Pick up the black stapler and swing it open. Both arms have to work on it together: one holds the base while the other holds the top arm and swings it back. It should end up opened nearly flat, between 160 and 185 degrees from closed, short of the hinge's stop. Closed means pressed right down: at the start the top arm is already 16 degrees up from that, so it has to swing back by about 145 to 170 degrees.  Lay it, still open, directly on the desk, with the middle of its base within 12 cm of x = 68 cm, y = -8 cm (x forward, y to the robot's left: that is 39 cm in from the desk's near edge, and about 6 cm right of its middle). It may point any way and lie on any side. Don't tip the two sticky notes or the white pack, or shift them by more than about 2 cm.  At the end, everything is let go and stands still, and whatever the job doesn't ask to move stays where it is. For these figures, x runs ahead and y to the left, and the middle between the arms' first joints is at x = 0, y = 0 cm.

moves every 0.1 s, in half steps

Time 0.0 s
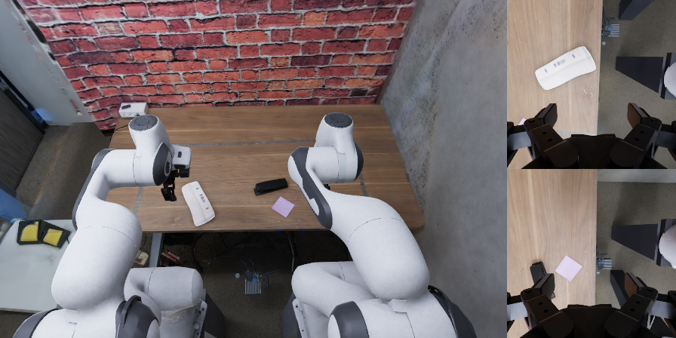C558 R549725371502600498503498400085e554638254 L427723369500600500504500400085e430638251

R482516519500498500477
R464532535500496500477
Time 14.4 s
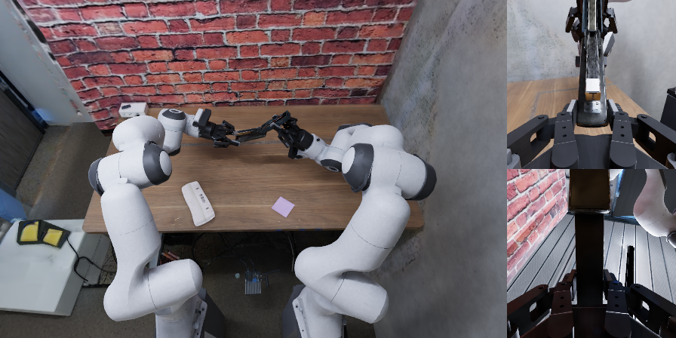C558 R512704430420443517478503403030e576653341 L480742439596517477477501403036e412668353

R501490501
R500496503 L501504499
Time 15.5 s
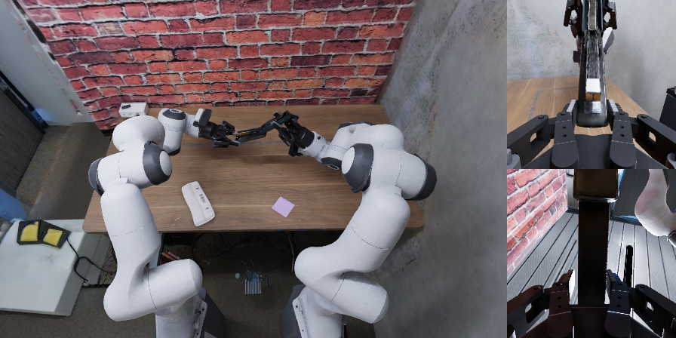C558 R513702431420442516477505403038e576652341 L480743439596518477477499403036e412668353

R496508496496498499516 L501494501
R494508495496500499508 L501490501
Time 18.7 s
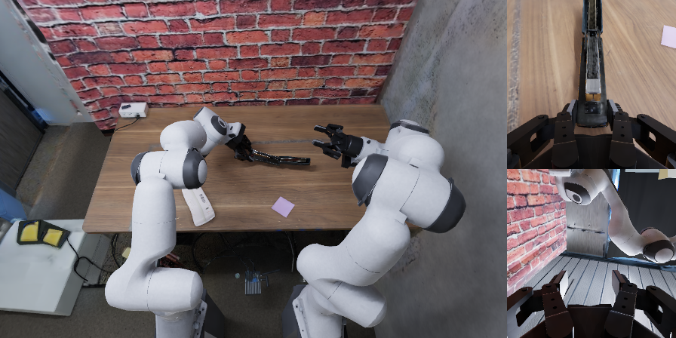C558 R548703413404478519479504402054e575639320 L492789450567572484477500403036e434679360

L500530506
L504522504
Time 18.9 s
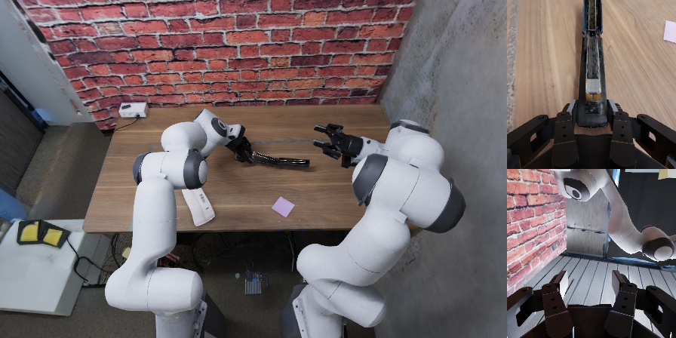C558 R548703413404478519479504402054e575639320 L492792450567572484477500403036e434681361

L503516506
L502514504
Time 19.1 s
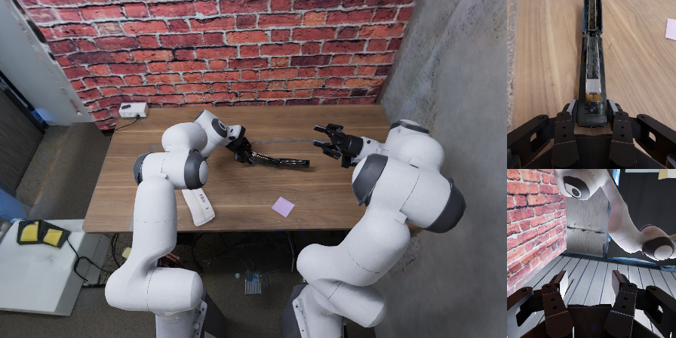C558 R548703413404478519479504402054e575639320 L493793450567572484477500403036e434682362

L502516504
L502518504
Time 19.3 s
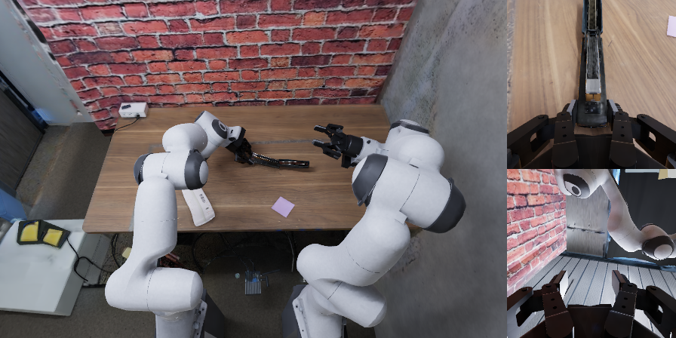C558 R548703413404478519479504402054e575639320 L492795450567572484477500403036e434683362

L502516504
L502514504
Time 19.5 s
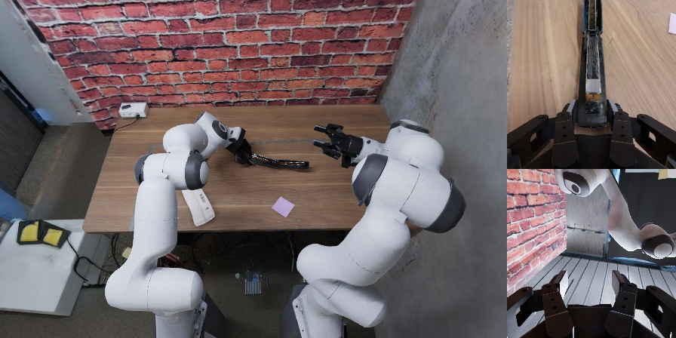C558 R548703413404478519479504402054e575639320 L492796450567572484477500403036e434684362

L503508503
L502504504
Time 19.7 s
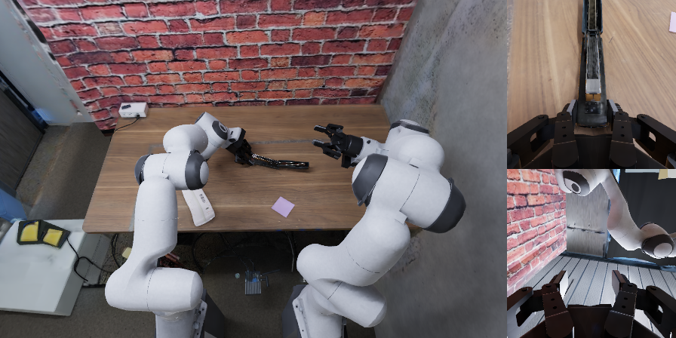C558 R548703413404478519479504402054e575639320 L493797450567572484477500403036e434684362

L502502504
L502504504
L503502503
L501502501
hold
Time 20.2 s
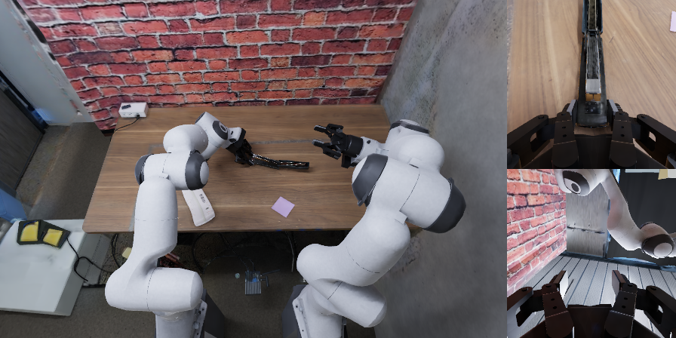C558 R548703413404478519479504402054e575639320 L493797450567573484477500403036e434685362

hold
hold
L501502501501500501518
